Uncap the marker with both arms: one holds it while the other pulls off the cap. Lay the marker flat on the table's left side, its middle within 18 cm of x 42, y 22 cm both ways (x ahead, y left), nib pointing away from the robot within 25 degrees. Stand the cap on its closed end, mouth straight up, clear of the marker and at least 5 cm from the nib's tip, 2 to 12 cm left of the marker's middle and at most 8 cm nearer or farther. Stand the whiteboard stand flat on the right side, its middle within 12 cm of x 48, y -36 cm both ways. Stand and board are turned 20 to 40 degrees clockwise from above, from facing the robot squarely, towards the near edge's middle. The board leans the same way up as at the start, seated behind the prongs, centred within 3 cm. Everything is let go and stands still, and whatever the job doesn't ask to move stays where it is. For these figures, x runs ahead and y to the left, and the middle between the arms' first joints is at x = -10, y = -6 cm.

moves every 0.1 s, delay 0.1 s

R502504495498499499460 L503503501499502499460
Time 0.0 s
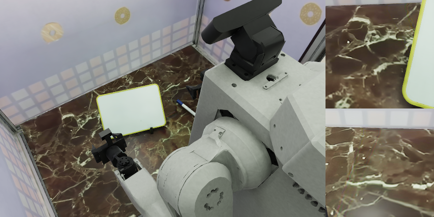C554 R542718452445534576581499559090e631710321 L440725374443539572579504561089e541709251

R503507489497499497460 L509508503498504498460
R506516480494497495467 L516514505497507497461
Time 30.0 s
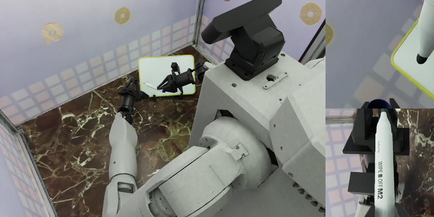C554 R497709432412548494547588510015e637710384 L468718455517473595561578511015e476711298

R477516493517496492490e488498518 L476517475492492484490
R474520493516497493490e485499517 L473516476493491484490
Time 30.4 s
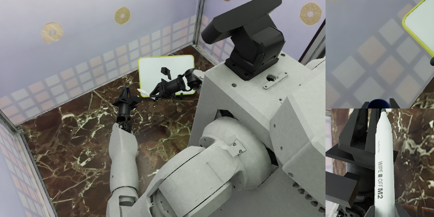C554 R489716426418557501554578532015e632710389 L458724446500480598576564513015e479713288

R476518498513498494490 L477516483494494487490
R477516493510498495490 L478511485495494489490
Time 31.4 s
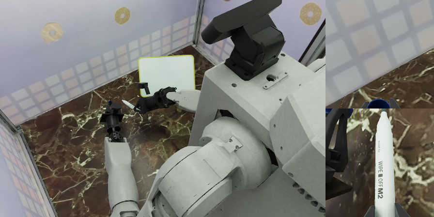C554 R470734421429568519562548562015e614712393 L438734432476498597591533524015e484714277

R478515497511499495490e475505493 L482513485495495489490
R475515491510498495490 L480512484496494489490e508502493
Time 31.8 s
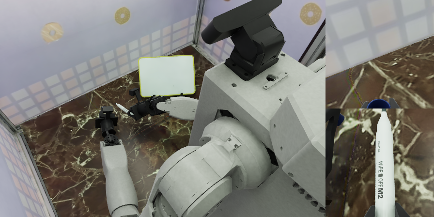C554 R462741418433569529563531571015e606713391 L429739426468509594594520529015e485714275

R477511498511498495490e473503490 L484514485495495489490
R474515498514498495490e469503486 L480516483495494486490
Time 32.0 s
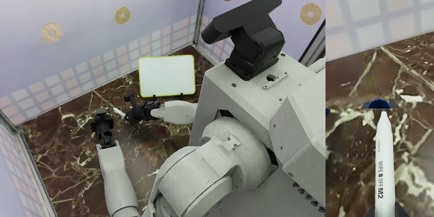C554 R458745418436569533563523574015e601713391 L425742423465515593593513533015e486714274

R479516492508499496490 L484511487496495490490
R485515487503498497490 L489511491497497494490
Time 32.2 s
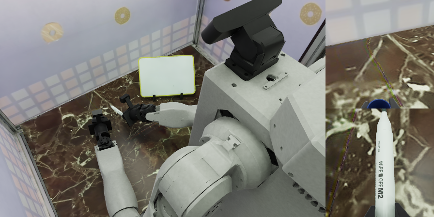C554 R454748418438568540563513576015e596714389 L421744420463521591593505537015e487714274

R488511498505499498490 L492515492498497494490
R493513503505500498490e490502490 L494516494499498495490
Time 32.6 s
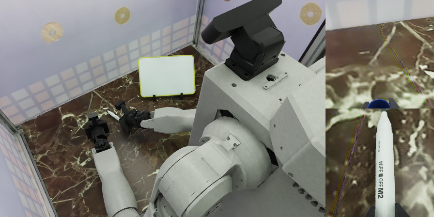C554 R451753418440567543563507578015e592714387 L418749418461525589592501540015e488715274

R498505493 L500503500
R499502497499499500520 L501501500500500500525
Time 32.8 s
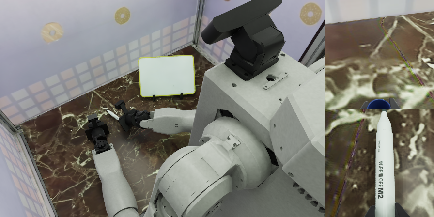C554 R450753417439567542562508578015e592715385 L418751417461526589592501540015e488715274

R499501499500500500520 L501501499500500500525
R499500501500500500518e499501495 L501501499500500499522
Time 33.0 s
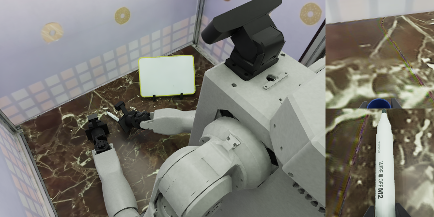C554 R450754416439567541562508578024e592715385 L418751417461525589592501540027e488715274

hold
hold
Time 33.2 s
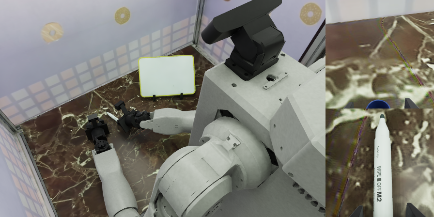C554 R450753417439567542562508578034e592715385 L418751417461525589592501540039e488715274

R500501497
hold
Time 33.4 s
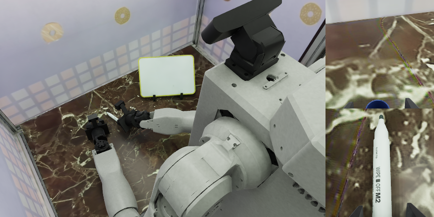C554 R450754417439567542562508578034e591715384 L418751417461525589592501540039e488715274

R502496498 L502498496
R504491497 L504496491
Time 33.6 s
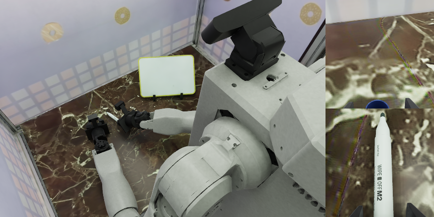C554 R450754417439568541562508578034e592715384 L418751417462525589592500540039e488715274

R509482494 L507490481
R514474493e512505485 L508487473
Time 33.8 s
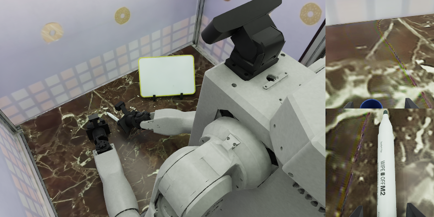C554 R451752415439568541562508578034e592715383 L420749416462525589592500539039e489715272

R520469492e517506481 L509478468
R524469490 L510471467
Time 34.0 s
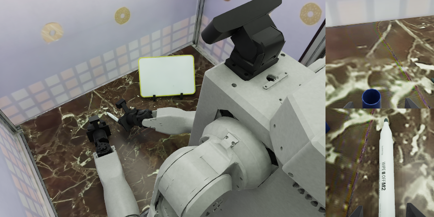C554 R454746415439567542562508578034e595716381 L422745411462525589592500539039e490714266

R518474487 L509474475
R514480494 L506481481
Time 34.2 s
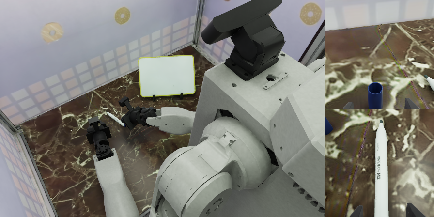C554 R458740412439567541562508578034e598717378 L424739406462525589592500539039e491712260

R509490502e505502490 L502494489
R505498503e503502492 L500498495
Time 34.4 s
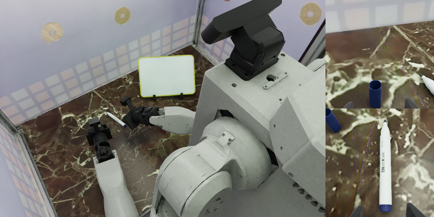C554 R459737410438567541561509578034e599717377 L426737403462525589592500539039e492711256

R503502500 L498499499
R499500495 L498500499
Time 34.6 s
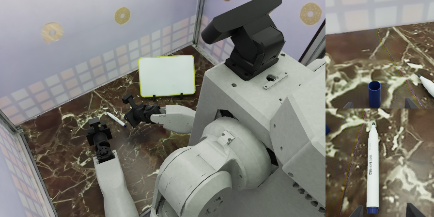C554 R461736413440567543563507578034e600718376 L426736402462525589592500539039e492711255

L498500499
L498500498
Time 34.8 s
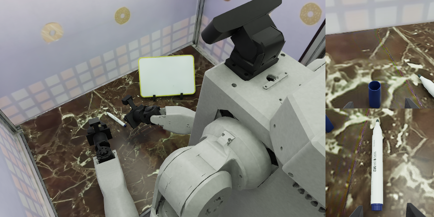C554 R461737412439568542562508578034e600718375 L426736402462525589592500539039e492711255

L498500499
hold
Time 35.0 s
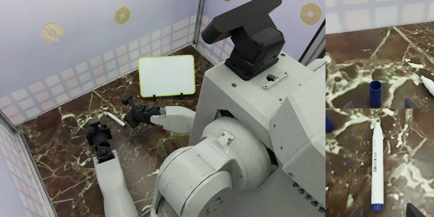C554 R461737412439568542562508578034e600718375 L426736402462525589592500539039e492711255

hold
hold
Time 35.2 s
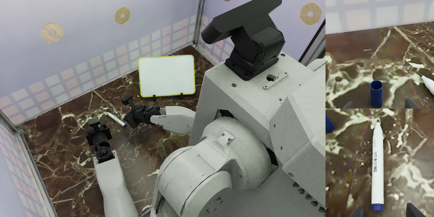C554 R461737412439568542562508578034e600718375 L426736402462525589592500539039e492711255

hold
hold
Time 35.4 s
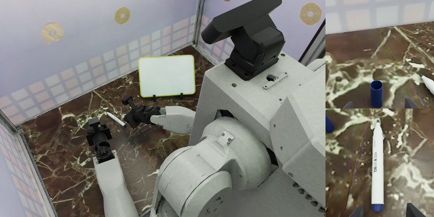C554 R461737412439568542562508578034e600718375 L426736402462525589592500539039e492711255

hold
hold
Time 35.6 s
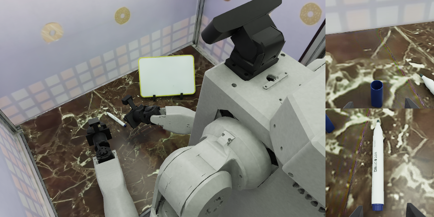C554 R461737412439568542562508578034e600718375 L426736402462525589592500539039e492711255

hold
hold
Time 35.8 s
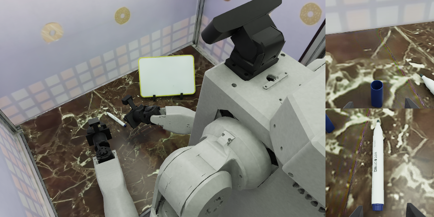C554 R461737412439568542562508578034e600718375 L426736402462525589592500539039e492711255

hold
hold
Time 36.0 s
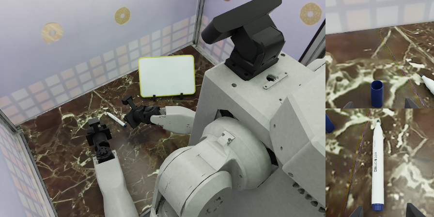C554 R461737412439568542562508578034e600718375 L426736402462525589592500539039e492711255

hold
hold
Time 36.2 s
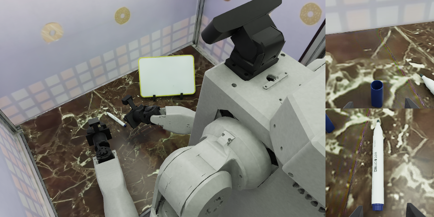C554 R461737412439568542562508578034e600718375 L426736402462525589592500539039e492711255

done
